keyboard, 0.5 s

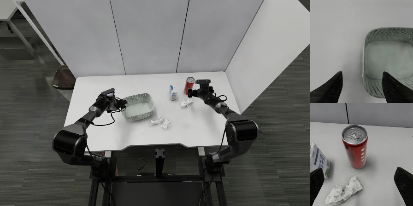R 258 837 603, -12 61 78, 99 1 14, 100. L -230 855 486, 4 93 37, 95 -14 26, 56. Camera 1007, -1 86 52, 100 1 0

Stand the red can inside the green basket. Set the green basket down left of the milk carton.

R> f3 w3 L> d1 f2 w2 l1 x1
